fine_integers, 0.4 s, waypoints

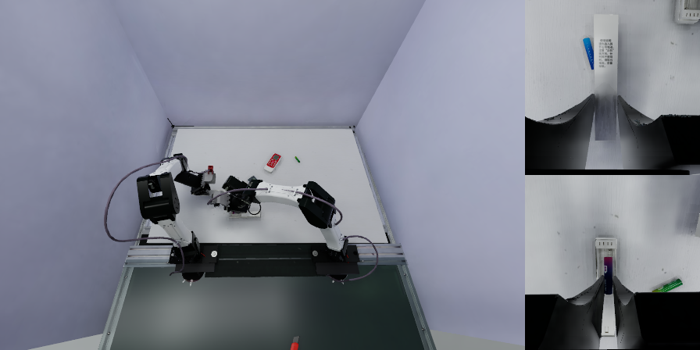R 185 129 48, -2 49 -87, 100 4 0, 9. L 285 271 58, 2 -68 -73, -100 -3 0, 26. Camera -171 21 957, 52 -1 -85, -1 -100 1
18459,12864,4791,-18935,-19607,-4993,934,28533,27078,5788,18102,-17591,7099,2621

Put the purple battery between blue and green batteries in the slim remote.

18564,13127,4052,-19016,-19490,-5113,0,28497,27122,5759,18088,-17597,7082,0
